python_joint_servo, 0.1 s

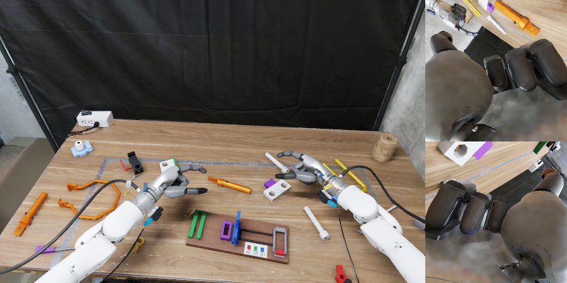R joints -37 -40 -29 -65 12 28 14, 629 -165 109, 13 82 -55, -98 18 5, 88, tips -84 -116 229, -82 -220 228, -31 -138 134, -12 -143 127, 7 -146 125. L joints 56 45 26 -94 -13 -20 -1, 517 94 150, 3 -94 -33, 99 7 -11, 68, tips -60 134 222, -62 216 221, -18 147 127, 0 153 117, 17 159 112. Camera -65 50 836, 75 2 -66, 4 -100 1
right.servo_j([-0.651, -0.700, -0.508, -1.128, 0.210, 0.484, 0.250])
right.gripper.move(0.088)
right.move_thumb(-0.084, -0.116, 0.229)
right.move_index(-0.082, -0.220, 0.228)
right.move_middle(-0.031, -0.138, 0.134)
right.move_ring(-0.012, -0.143, 0.127)
right.move_little(0.007, -0.146, 0.125)
left.servo_j([0.981, 0.786, 0.449, -1.646, -0.232, -0.357, -0.018])
left.gripper.move(0.068)
left.move_thumb(-0.060, 0.134, 0.222)
left.move_index(-0.062, 0.216, 0.221)
left.move_middle(-0.018, 0.147, 0.127)
left.move_ring(0.000, 0.153, 0.117)
left.move_little(0.017, 0.159, 0.112)

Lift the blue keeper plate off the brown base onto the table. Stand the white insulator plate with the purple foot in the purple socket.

right.servo_j([-0.571, -0.737, -0.561, -1.096, 0.078, 0.541, 0.286])
right.gripper.move(0.082)
right.move_thumb(-0.084, -0.117, 0.230)
right.move_index(-0.082, -0.219, 0.229)
left.servo_j([1.004, 0.858, 0.474, -1.776, -0.108, -0.313, -0.015])
left.gripper.move(0.058)
left.move_thumb(-0.058, 0.137, 0.222)
left.move_index(-0.060, 0.212, 0.221)
